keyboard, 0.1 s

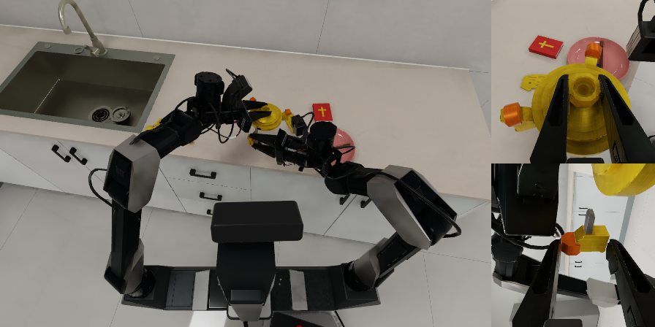R 11 603 418, -91 10 40, 13 99 4, 38. L 40 580 509, 90 28 32, 34 0 -94, 27. Camera 798, -2 87 50, 100 2 0

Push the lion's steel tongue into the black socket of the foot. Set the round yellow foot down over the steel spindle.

R> f1 w1 x38 L> x27
